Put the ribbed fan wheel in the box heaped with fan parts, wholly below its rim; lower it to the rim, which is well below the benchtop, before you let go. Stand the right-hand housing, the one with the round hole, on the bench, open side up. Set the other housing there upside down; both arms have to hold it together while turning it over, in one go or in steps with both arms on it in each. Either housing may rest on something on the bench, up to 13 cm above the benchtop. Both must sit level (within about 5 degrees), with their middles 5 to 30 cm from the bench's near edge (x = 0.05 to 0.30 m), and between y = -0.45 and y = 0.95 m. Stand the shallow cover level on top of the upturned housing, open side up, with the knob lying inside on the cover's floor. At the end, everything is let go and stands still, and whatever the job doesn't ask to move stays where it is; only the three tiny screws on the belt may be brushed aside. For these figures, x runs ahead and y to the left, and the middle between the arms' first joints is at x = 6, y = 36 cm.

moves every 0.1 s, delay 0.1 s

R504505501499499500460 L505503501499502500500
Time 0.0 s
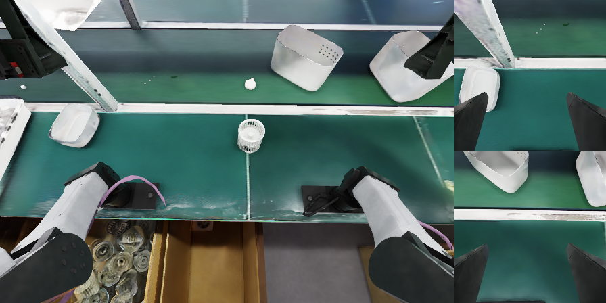C567 R590562318506555583600496496087 L417565321503553585600501496087

R508510503498497500460 L510507502499504500500
R516520508498494500477 L521515503497508499500
R521529513498491501500 L528519505497511498500
R519526514499490501500 L524517505497509498500
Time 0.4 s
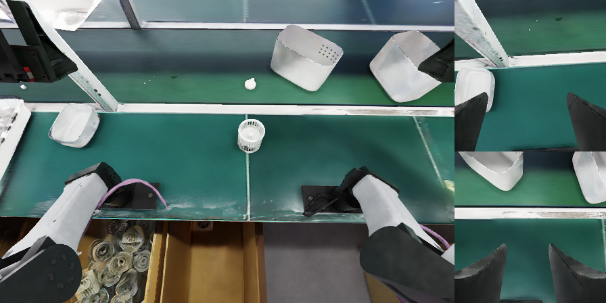C567 R596567319506558581600497495046 L423570322513555582599501484087

R519522517502488500500 L524518505497508498500
R522520518505488499500 L527519505497509499500
R526523519505489500500 L531521505496510498500
R517518515504490500500 L520515504497506498500
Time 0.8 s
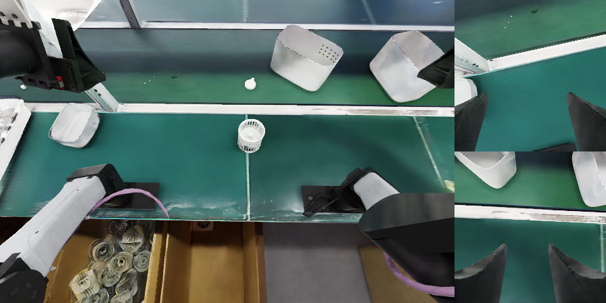C567 R606576325500558581600498502046 L434577323527559576595499468087

R516516517504491500500 L521515504497506499500
R519517520504492500500 L527517505497508499500
R524520523504492501500 L534522505495511499500
R517518516503494502500 L523518505495506499500
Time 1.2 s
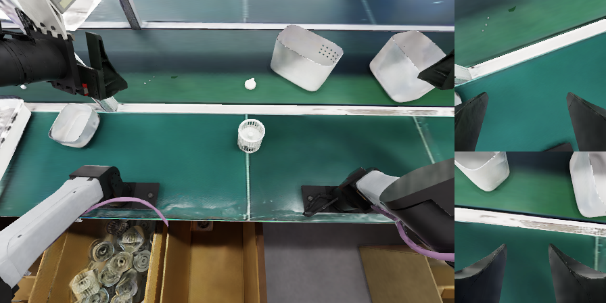C567 R613582331495557582600498507046 L442581323536560572590498457087

R516517518503494501500 L524519505495506500500
R517516523503494500500 L529519504495508500500
R521521528502494501500 L536523503494510501500
R513518521501495502500 L526519503495506501500
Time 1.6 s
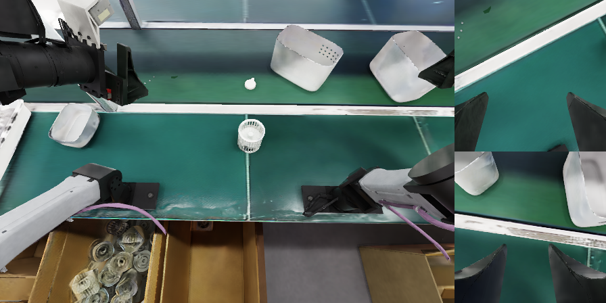C567 R622588337493556583600498510046 L452587323544563564584497445087

R510514523501495502500 L526519501495506501500
R511511530502494500500 L530518500497507501500
R516514536501495501500 L537522499496510501500
R513507529501496500500 L527519499495507502500
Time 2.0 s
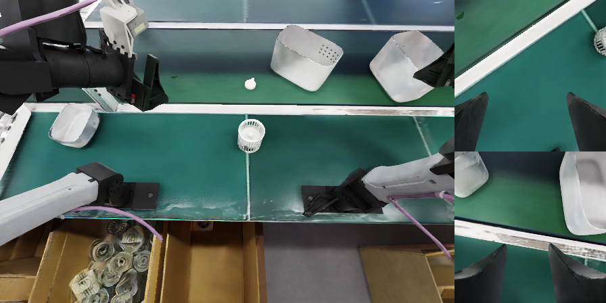C567 R627596346488557581599500514046 L463593323551567554576496435087

R514503530 L527519497496506502500
R517502534501498499500 L532518496497508501500
R521506539 L537521494497509502500
R516506530500499500500 L527517495497506502500
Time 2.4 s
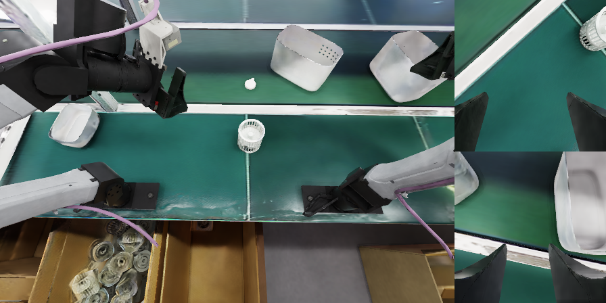C567 R632599356486557581599500516046 L473599321555570545567495426087

R517505529500499500500 L527518494497506502500
R519502533500498500500 L531517494498507502500
R523504538 L537521491498509503500
R516505529 L527518492498506503500
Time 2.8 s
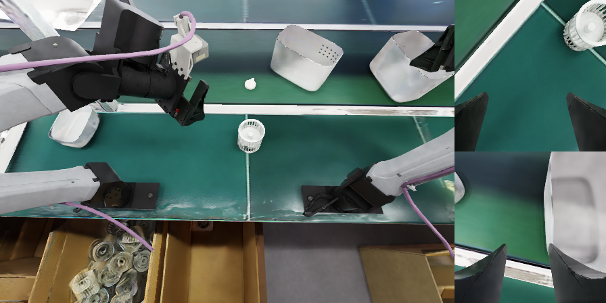C567 R638601364485558580598501517046 L483604319557572539560496420087

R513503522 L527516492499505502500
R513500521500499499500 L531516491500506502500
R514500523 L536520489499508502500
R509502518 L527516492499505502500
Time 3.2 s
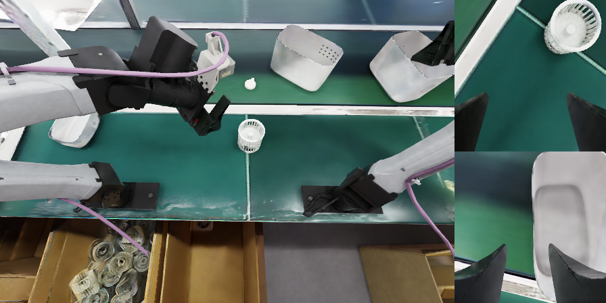C567 R642603370485558580598501518046 L492610315559574532551497414087

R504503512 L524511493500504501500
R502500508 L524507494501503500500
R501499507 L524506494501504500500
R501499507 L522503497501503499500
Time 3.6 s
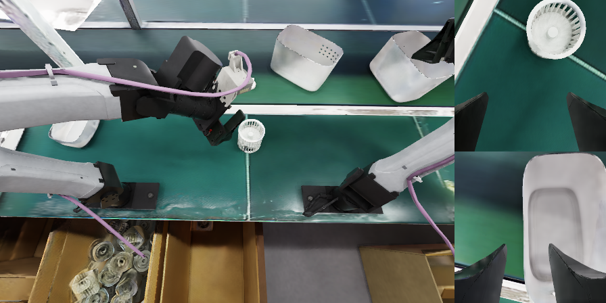C567 R644603372485559580598501518046 L498615312558576528546498411087

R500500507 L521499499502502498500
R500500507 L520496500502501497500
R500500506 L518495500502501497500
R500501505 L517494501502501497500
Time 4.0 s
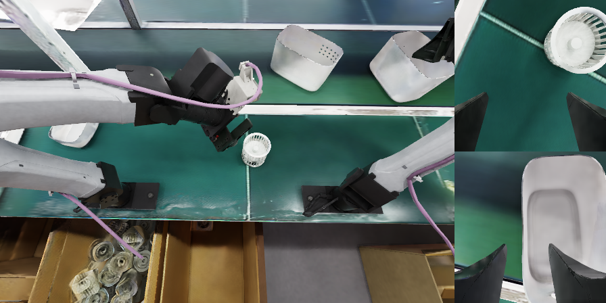C567 R644603373485558580598501518046 L501618310558577526542498409087

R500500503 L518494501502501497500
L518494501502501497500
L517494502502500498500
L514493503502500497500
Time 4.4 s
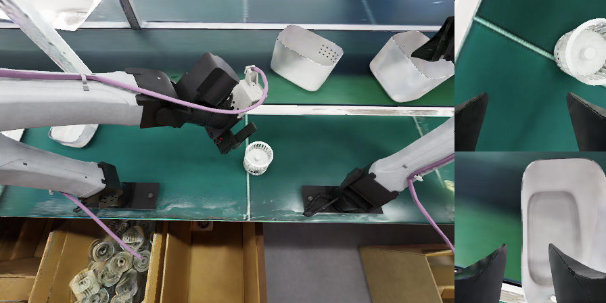C567 R644603373485558580598501518046 L504619309559577525540499409087

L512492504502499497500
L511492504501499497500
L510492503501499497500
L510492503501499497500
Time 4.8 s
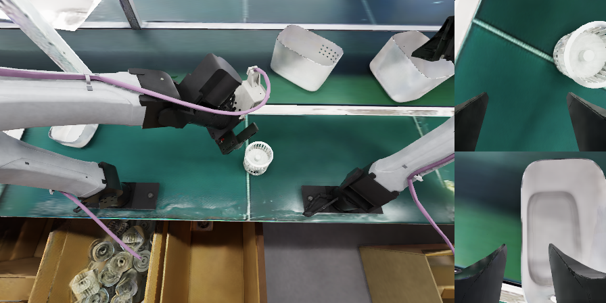C567 R644603373485558580598501518046 L504619309559577525540499409087

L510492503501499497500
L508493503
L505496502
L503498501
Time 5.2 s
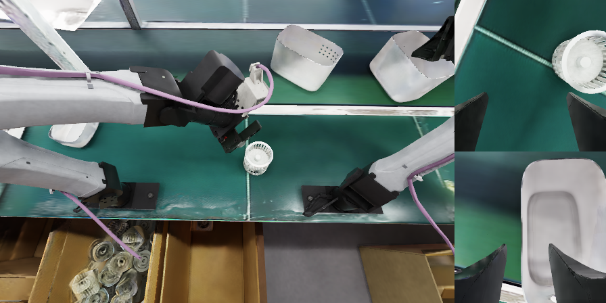C567 R644603373485558580598501518046 L506617310560575527541499409087

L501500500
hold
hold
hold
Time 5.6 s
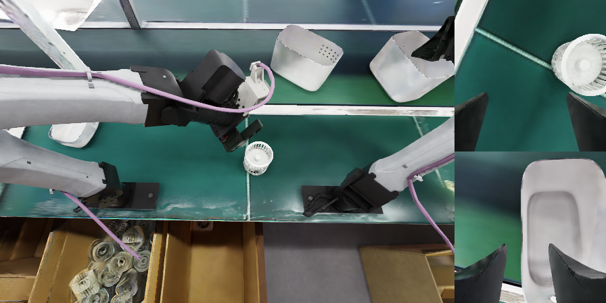C567 R644603373485558580598501518046 L506617310560575527541499409087

R499505500498500500500 L501497494
R498509501496500499500 L503494488500500499500
R497518504491500498500 L505493475
R497525507488499496500 L506492466
R500523507489500495500 L503492470
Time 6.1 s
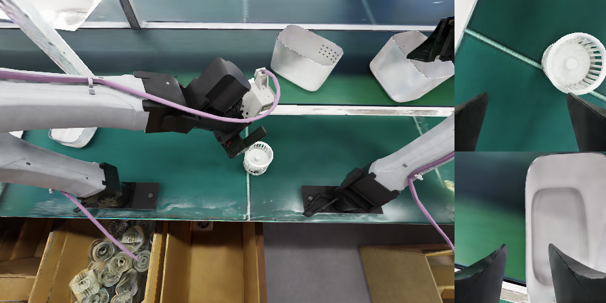C567 R641609375483566573598504519046 L510616300561575525538499408087

R502525508489500493500 L506500475500497499500
R503525508488500492500 L509510477500496500500
R503519507490500493500 L507511482500496501500
R504515504493500494500 L509523494500496502500
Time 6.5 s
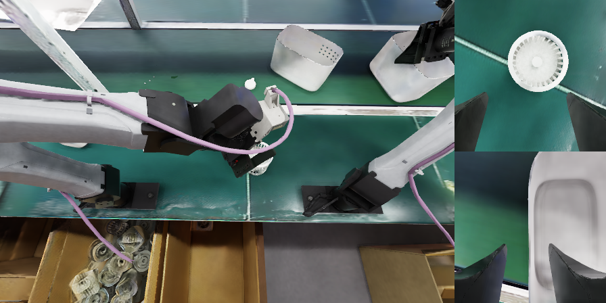C567 R640615378485574566598503520046 L514617292562574525538499408087

R506509501496500494500 L512526504500496502500
R506506501497500495500 L511529505500498503500
R504504500498500496500 L508526505500499503500
R503503500498499497500 L507519505
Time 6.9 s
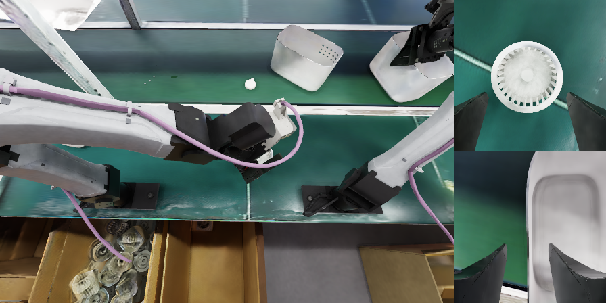C567 R640617379487577563598500519046 L519625294561574526540499409087

R503502499 L505515506
R503501499 L503514506
R503501499 L503511505
R502501499 L503509505
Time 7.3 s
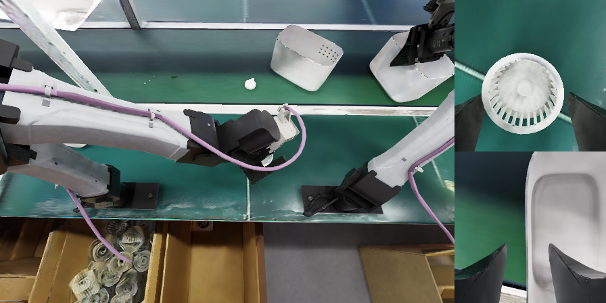C567 R641618379488577562598500519046 L522629294561575526540499409087

R502501500 L503507505
L504507506
L504507506
L502505506
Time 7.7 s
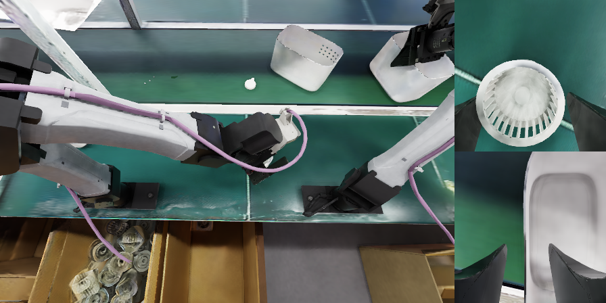C567 R641618379488578562598499520046 L523631294561575526540499409087

L500503506
L499501505
L499501505
L499501505
L499501505
L499501504
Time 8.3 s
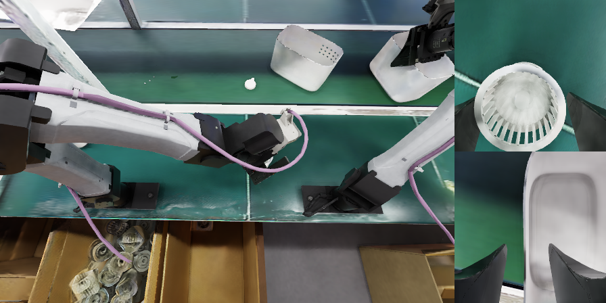C567 R641618379489578562598498520046 L523632295561575527541499409087

L499501503
hold
hold
hold
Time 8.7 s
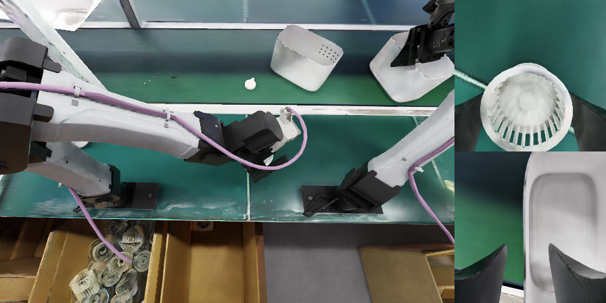C567 R641618379489578562598498520046 L523632296560575527541500409087

hold
R500500500500501500460 L500500500500500500475
R500500500500501500460 L500500500500500500475
R500500500500501500474 L500500500500500500486
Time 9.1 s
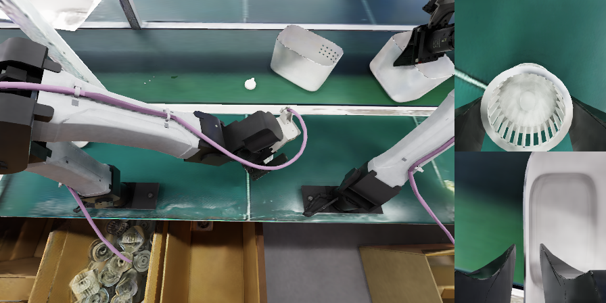C567 R641618379489578562598498520005 L523632296560575527541500409074

R500500500500500500495 L500500500500500500488
R500500500500500500495 L500500500500500500488
R500500500500500500495 L500500500500500500488
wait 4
R500495500 L500495500
R500490500 L500490500
R500479497 L500475500
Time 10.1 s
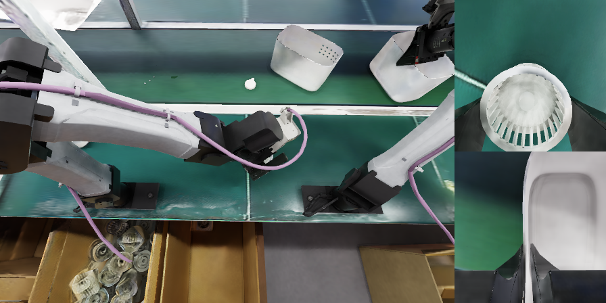C567 R641617378488578561598499520005 L523632296560575527541500409074

R501469496501501500495 L500462500
R501467486503502501495 L493453504499498499490
R502467477504502501495 L486447507498496497490
R501469478505502500495 L488459506498497496490
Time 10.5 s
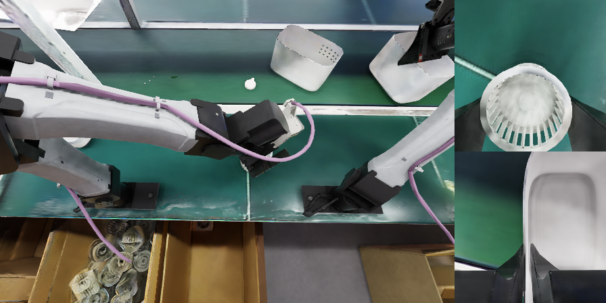C567 R639615375486581558598504519005 L519623297555579527542501409074

R500472469506503500495 L482472506496496498490
R496479463505502500495 L472483506494495501490
R495484457505502501495 L463486508493493502490
R498483470506501500495 L475486504495494499490
